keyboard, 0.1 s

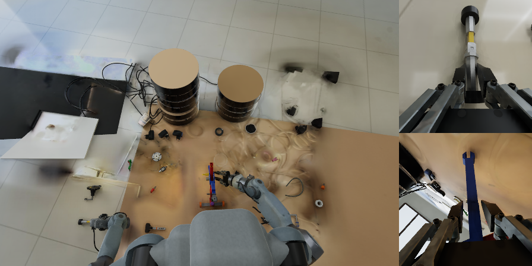R 85 1402 325, -73 57 38, 5 59 -81, 31. L -640 1500 56, -69 72 6, -2 -10 99, 17. Camera 1517, 0 92 40, 100 0 0

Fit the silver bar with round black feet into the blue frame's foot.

R> a3 f3 w1 x1 L> x17
